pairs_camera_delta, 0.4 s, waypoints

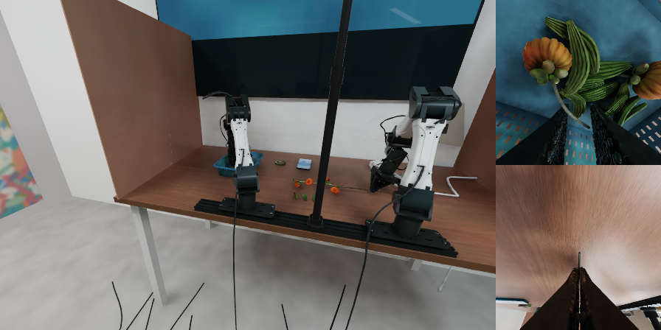R 553 107 887, -31 86 40, -16 37 -91, 1. L -76 4 1136, 1 93 36, 14 36 -92, 32. Camera 459, 0 -92 -38

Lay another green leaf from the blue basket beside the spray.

R: position x=+0 y=+0 z=+0 rotation rx=-0.1 ry=+0.0 rz=+0.0 grip=-1 | L: position x=+0 y=+4 z=+2 rotation rx=-0.1 ry=-0.1 rz=+0.4 grip=-4
